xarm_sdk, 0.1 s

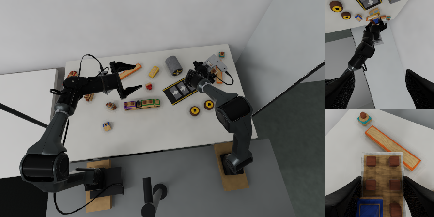R 465 -276 76, 41 -46 -79, -83 -55 -11, 63. L 333 77 308, 31 -90 -32, 94 23 27, 81. Camera -46 -5 908, 37 -2 -93, -9 -100 -2
right.set_servo_cartesian([464.7, -275.7, 75.6, -172.3, -37.6, -61.1])
right.set_gripper_position(571)
left.set_servo_cartesian([332.8, 77.3, 308.3, 139.2, 65.3, 65.5])
left.set_gripper_position(731)

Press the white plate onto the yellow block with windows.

right.set_servo_cartesian([464.7, -277.9, 74.6, -171.5, -36.9, -61.8])
right.set_gripper_position(198)
left.set_servo_cartesian([333.0, 77.3, 308.3, 139.0, 65.3, 65.3])
left.set_gripper_position(732)
